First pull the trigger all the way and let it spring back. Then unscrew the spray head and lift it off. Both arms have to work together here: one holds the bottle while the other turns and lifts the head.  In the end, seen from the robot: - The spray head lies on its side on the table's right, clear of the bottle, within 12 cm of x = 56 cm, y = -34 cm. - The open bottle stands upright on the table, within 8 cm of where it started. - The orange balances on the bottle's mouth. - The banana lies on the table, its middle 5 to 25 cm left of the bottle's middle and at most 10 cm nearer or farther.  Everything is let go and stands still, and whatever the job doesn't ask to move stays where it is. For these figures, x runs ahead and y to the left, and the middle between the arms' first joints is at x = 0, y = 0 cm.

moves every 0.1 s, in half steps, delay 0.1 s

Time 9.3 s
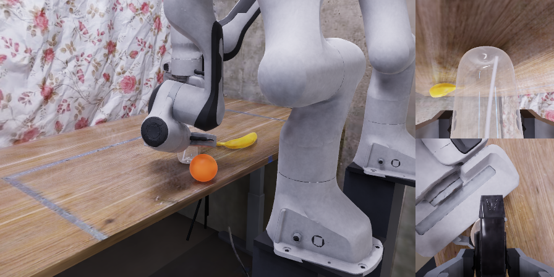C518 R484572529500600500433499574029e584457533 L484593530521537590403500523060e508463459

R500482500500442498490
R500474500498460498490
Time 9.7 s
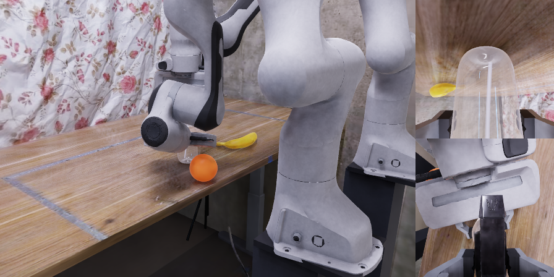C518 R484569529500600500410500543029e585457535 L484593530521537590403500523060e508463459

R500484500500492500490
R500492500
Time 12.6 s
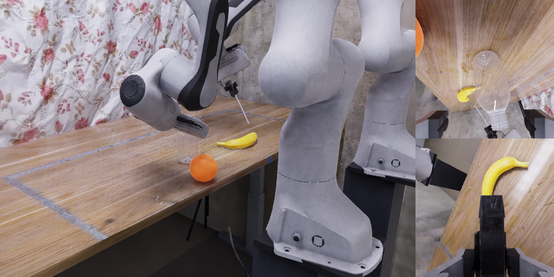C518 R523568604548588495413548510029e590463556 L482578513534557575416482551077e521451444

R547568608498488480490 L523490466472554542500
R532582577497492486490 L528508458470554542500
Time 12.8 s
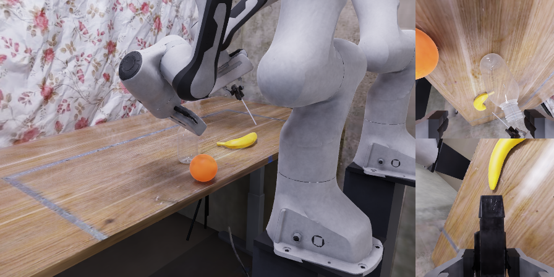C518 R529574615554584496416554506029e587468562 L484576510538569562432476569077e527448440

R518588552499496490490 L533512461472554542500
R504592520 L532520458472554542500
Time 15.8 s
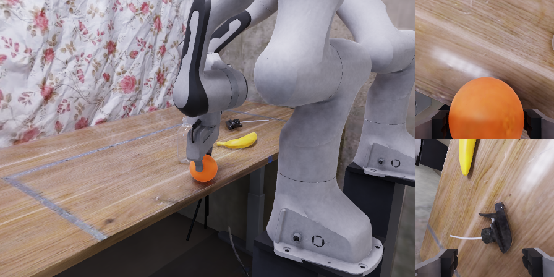C518 R518587619553585496416553512068e578481567 L497598492500600500525500597070e527450448

R549500392511532533500 L500502502500500500492
R543494395511532533500 L500486502500502500492
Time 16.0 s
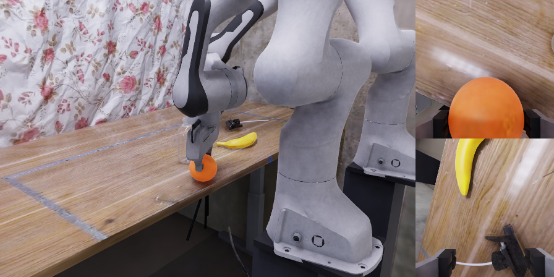C518 R523587608542590494413543524070e586470562 L496598492500600500525500597069e527450448

R545494391511532533500 L500468502500502500492
R545496389511532533500 L498424502500504500490
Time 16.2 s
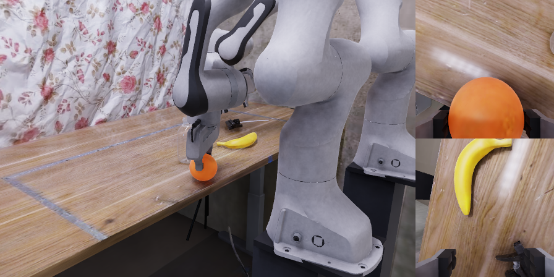C518 R527586597531595493412531536070e592462556 L496597492500600500526500597069e529449446

R545494393511532533500 L498392502500506500490
R540494401511530531500 L498372506500508500490
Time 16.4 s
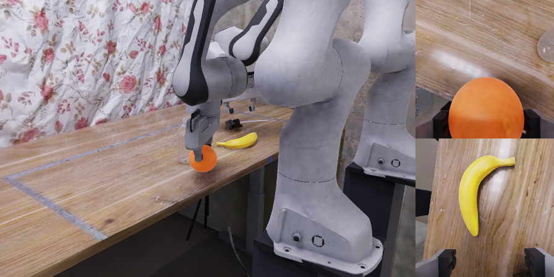C518 R531586586519598495414519547070e598455548 L496589493500600501528500596069e535446439

R538494409512528529500 L497374508498508500490
R527496436506520519500 L490390529498510500490
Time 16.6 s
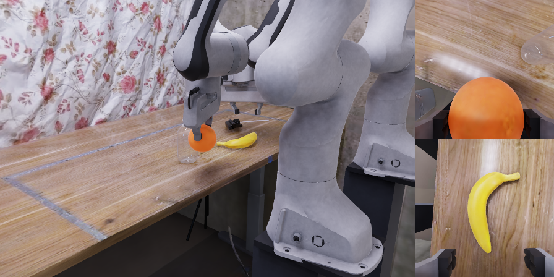C518 R534585577508600497418508557070e602450540 L496575493499600501531499595069e545443426

R517498459503512512500 L482400551498512500490
R505498488502504506500 L474442574498512498490
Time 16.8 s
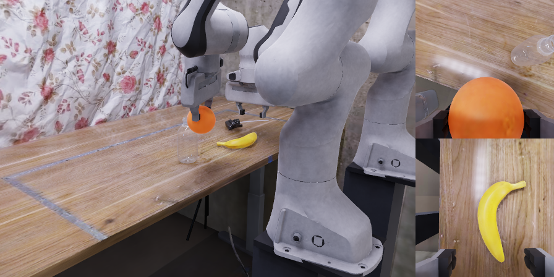C518 R537585570502600499422502562070e605448535 L495563497499600501535500594069e551443420

L469478584498512498490
L474504566498508500490
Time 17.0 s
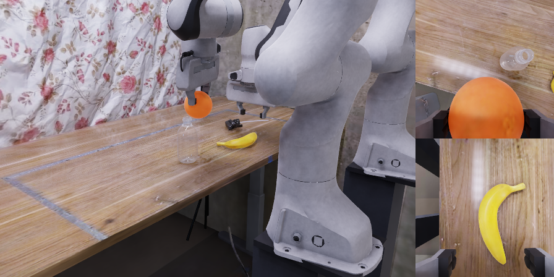C518 R537585569500600500422500563070e605448534 L492557504500600501539500592069e550443421

L482504543
L493496511
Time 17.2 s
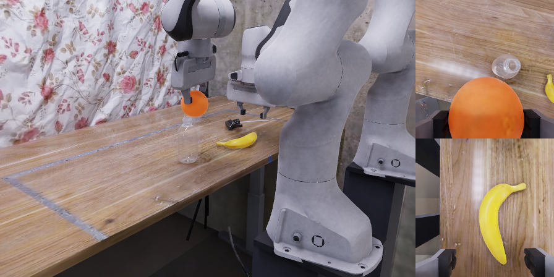C518 R537584569500600500422500563070e605448534 L490558511500600500541500591069e545443427

L496498502
hold
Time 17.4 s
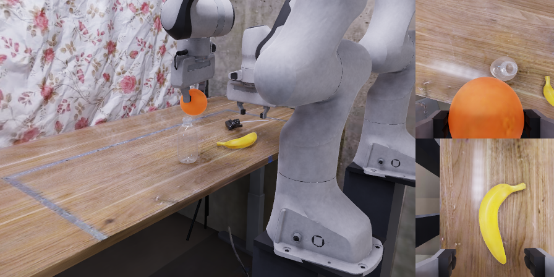C518 R537584569500600500422500563070e606448534 L490558512500600500541500591069e545443428

hold
hold
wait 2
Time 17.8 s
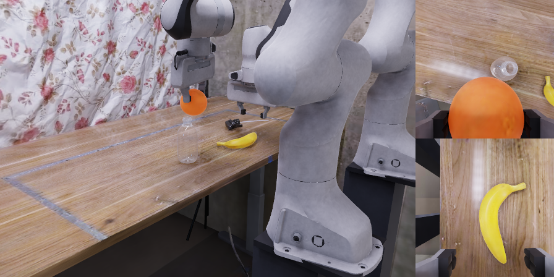C518 R538584569500600500422500563070e606448534 L489558512500600500541500591069e545443428

hold
hold
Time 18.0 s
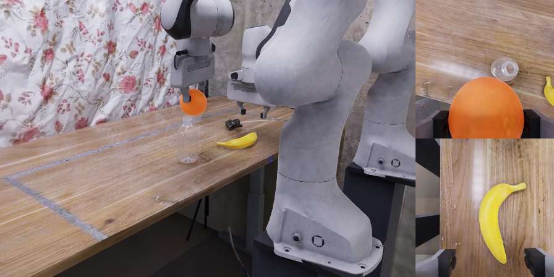C518 R538584569500600500422500563070e606448534 L489558512500600500541500591069e545443428

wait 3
R494512496500502500496 L497500512
R491522491 L494500522
R481550482500504500500 L488500543
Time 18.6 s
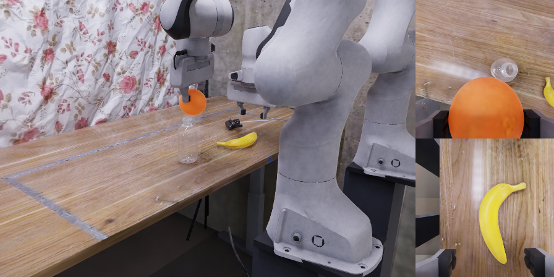C518 R538585569500600500422500563070e605448534 L489558512499600500541500591069e544444428

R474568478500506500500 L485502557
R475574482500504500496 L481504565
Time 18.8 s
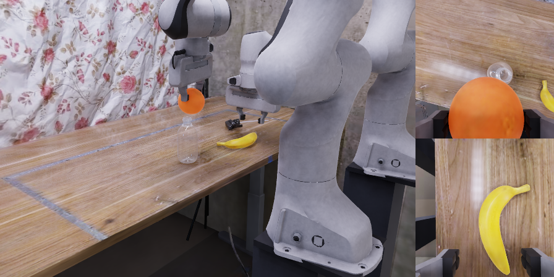C518 R536591567500600500423500564063e601450539 L487558518499600500541500591069e542444432

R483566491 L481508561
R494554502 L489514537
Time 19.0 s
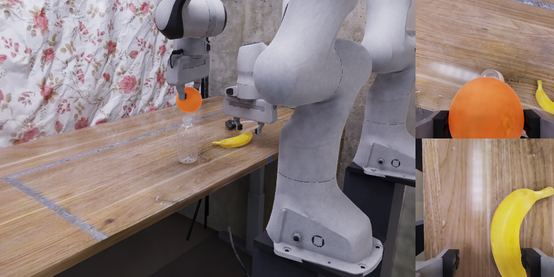C518 R534597564500600500424500565063e596454544 L486558523499600500541500591069e539445436

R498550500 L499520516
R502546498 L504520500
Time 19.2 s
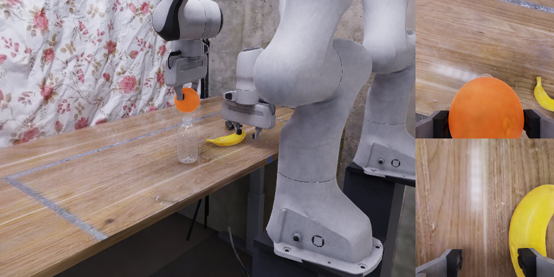C518 R532601565498600501424498565056e592456547 L484560528500600500541501591069e535446441

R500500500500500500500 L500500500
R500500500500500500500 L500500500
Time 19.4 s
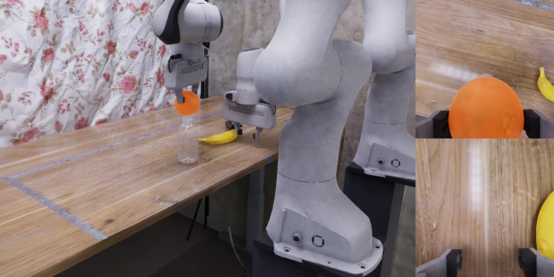C518 R533603564499600500424499565056e592457547 L484562528500600500541501591069e535447442

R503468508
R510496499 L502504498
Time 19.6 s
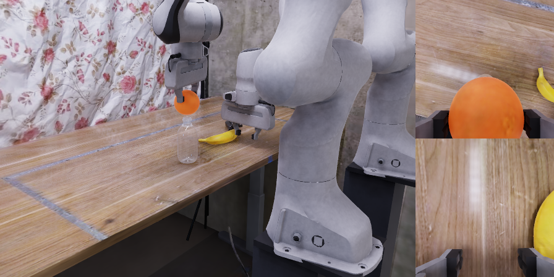C518 R533601565498600501424498565056e592457547 L484562528499600500541500591069e535447442

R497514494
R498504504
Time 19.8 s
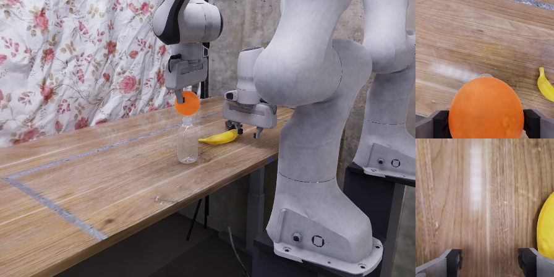C518 R533601565499600501424499565056e593456546 L484562528500600500541501591069e535447442

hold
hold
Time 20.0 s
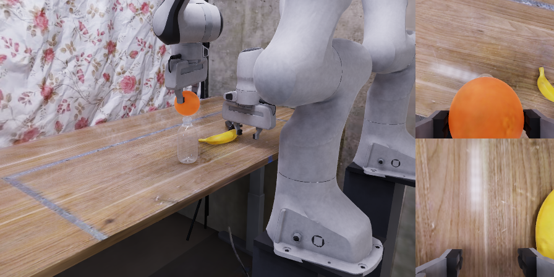C518 R533601565499600501424498565056e592457547 L484562528500600500541501591069e535447442

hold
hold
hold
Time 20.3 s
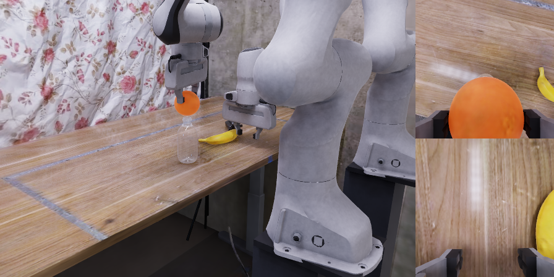C518 R533601565499600501424499565056e592457547 L484562528500600500541501591069e535447442

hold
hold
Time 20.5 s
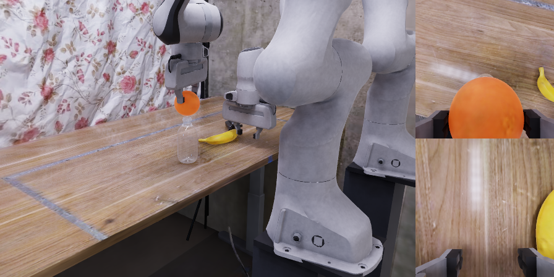C518 R533601565499600501424499565056e593456547 L484562528500600500541501591069e535447442

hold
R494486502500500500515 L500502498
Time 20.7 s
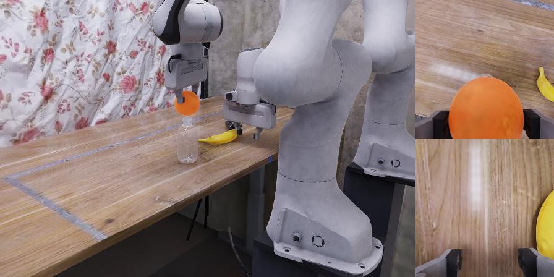C518 R533601565499600501424499565056e593456547 L484562528500600500541501591069e535447442

R490474505500500500515 L500504498
R462468519498504500508 L500508500
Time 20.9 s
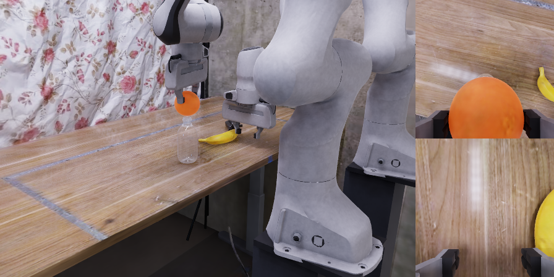C518 R532600565499600501424499565067e593456546 L484562528500600500541501591069e535447442

R441474529498508498500 L502510500
R421494536496512498500 L500510502
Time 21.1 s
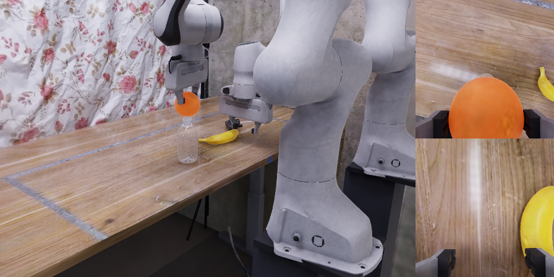C518 R529596567499600501425499567071e594455545 L484563527500600500541500591069e535447442

R419510537496514498500 L500508500
R446538524496508500500 L500506498
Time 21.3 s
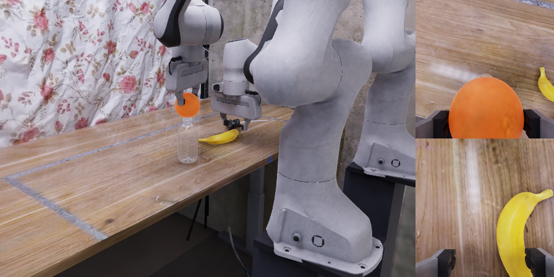C518 R520595571500600500429500570071e592457548 L484563528499600500541500591069e534447442

R475554514 L500506498
R496560502 L500506498498500500514
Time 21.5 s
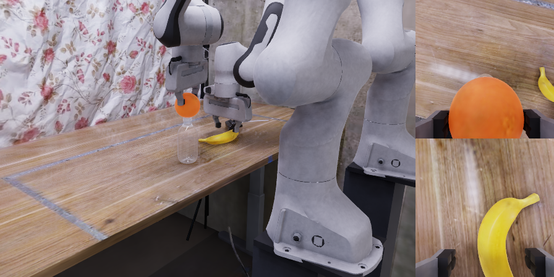C518 R516599573500600498430502571071e588461551 L484563528499600500541500591069e534447442

R496554502 L500506498498500500509
R496538504 L502506500500500500508
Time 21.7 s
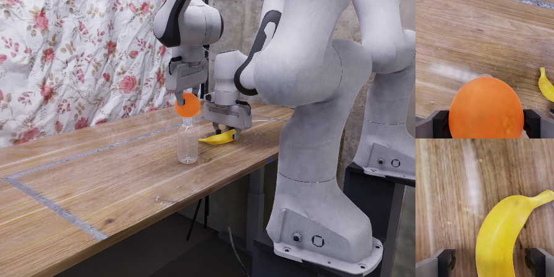C518 R515605573500600498430502571071e584465554 L484564527499600500541501591073e534447443

R498526504 L500500502
R498510504502502500460 L500488502
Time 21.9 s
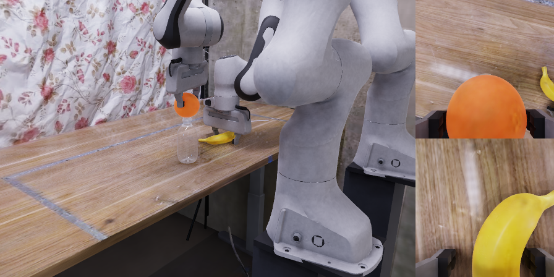C518 R515608573500600498430502571071e582467555 L484565527499600499541501591077e534447443

R498504502502502500460 L500480500
R500504500500500500471 L500448498
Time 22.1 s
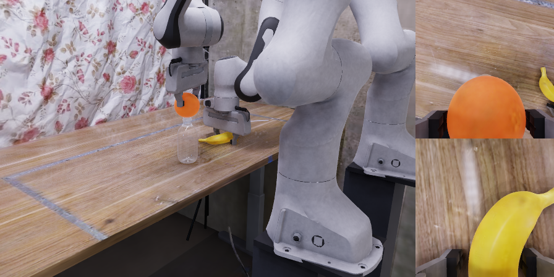C518 R515609573500600498430501572047e581468555 L484564528499600500541501591077e534447442

R502502502500500500491 L502422500
R502502502500500500492 L502424500
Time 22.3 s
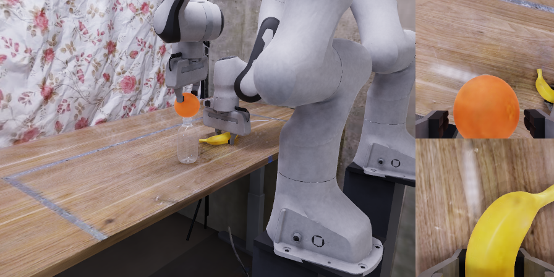C518 R515609573500600498430501572036e581468555 L484558528499600500541501591077e536446440

R500502500500500500492 L502446500
R500502500500500500492 L500482500
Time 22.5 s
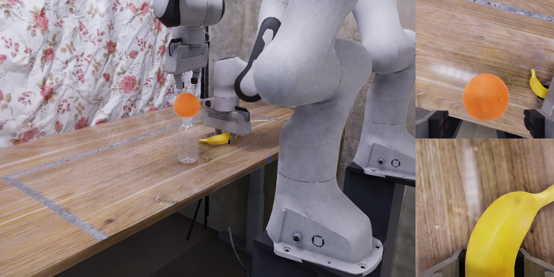C518 R515609573500600498430501572036e581468555 L484551528498600500541501591077e539445436

L500494500
R502488502
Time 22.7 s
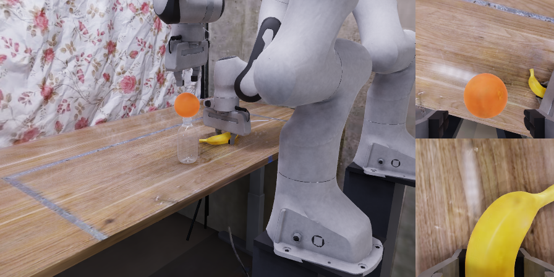C518 R515609573500600498430501572036e581468555 L484550528499600500541501591077e539445436

R502474504
R505442508 L500496500
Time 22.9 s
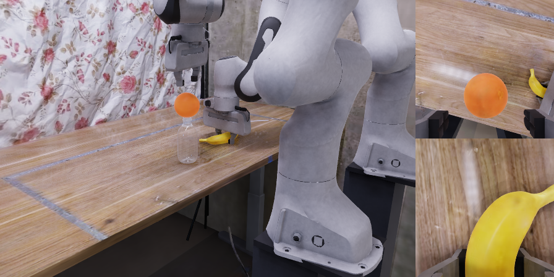C518 R515608573500600498431501572036e582467555 L484550528499600500541501591077e539445436

R507422509 L500496500
R507432507
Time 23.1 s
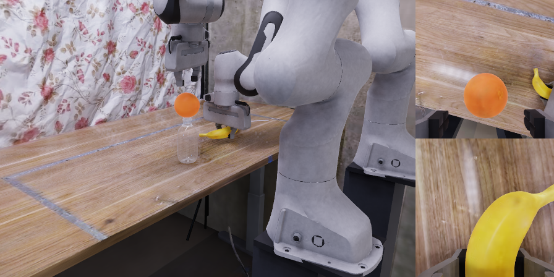C518 R515604574500600499431501572036e584465554 L484550528499600500541501591077e539445436

R506456502
R502488498
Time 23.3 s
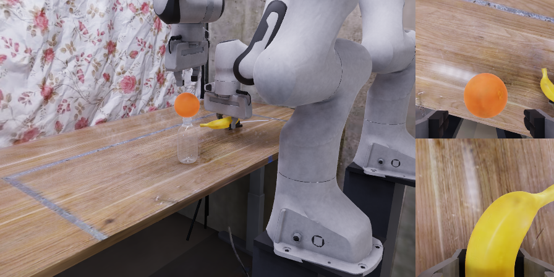C518 R516595575500600499431501572036e590460550 L484549528499600500541501591077e539445436

hold
hold
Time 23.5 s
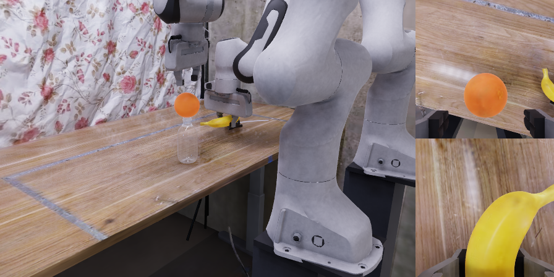C518 R516594575500600499431501572036e591459550 L484549528499600500541500591077e539445436

hold
hold
hold
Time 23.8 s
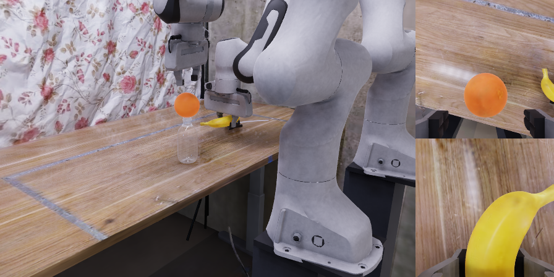C518 R516594575500600498431501572036e591459550 L484549528499600500541500591077e539445436

R499488492500508500490 L491488489
R495478484500514500490 L484476479
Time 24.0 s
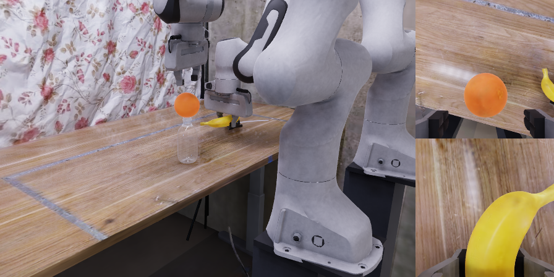C518 R516594575500600498431501573036e591459550 L484549527499600500541500591077e540445435

R489454463500530498490 L462454451
R482438448500544498490 L447444431
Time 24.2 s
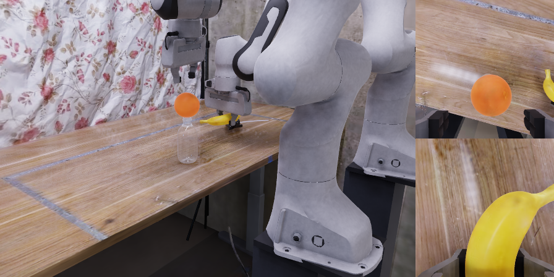C518 R515591573500600498437501578036e592457547 L482546525499600500541501591077e541444433

R479424438502550498490 L429460408
R479422438502552500490 L422484397
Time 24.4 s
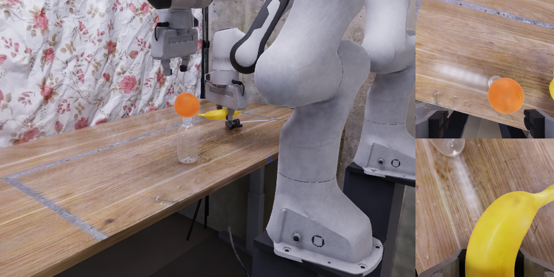C518 R514586569500600498448502585036e593455543 L477541519499600500541501591077e543444430

R481426440500554500490 L420502393
R481426440500554498490 L419500393
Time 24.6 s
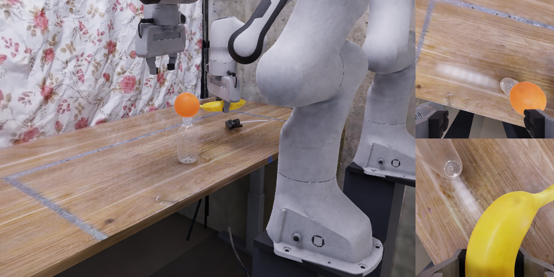C518 R511576561499600499470501595036e598450535 L467539505500600500541500591077e544443425

R481424440500552498490 L419496393
R477422440500552498490 L419500393
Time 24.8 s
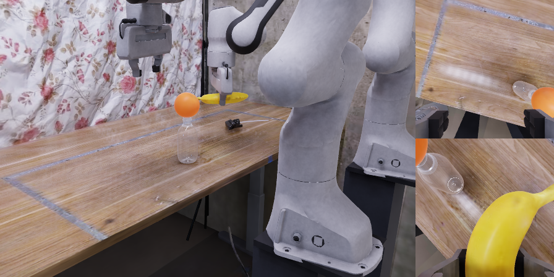C518 R510570556499600499485501599036e600449531 L460538497500600500541500591077e544443423

R477424438500554500490 L419500393
R475426436500554498490 L418498397
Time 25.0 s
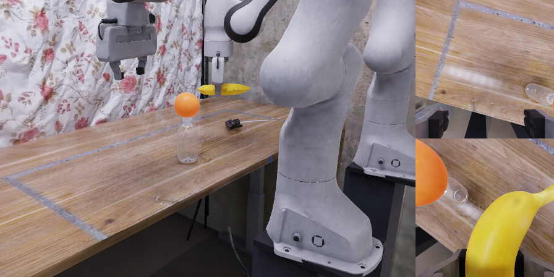C518 R507560548499600499509501600036e605446525 L450538482499600500541500591077e543443421

R464428425502550498490 L416500397
R457430416500548498490 L414500397
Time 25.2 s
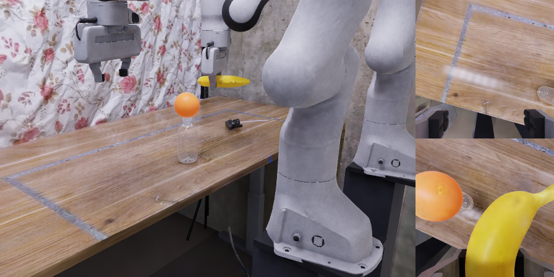C518 R504552541499600499529501596036e607446521 L441537471499600500541500591077e541443421

R441448409500538500490 L414500395
R433464408500526498490 L414498395
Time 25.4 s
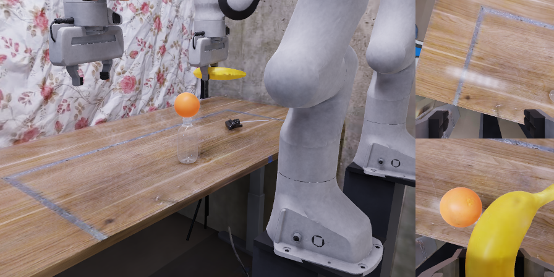C518 R499545532499600499544501590036e608445519 L432537460499600500541500591077e538444421

R421494407502512498490 L425500408
R415510411 L434500422
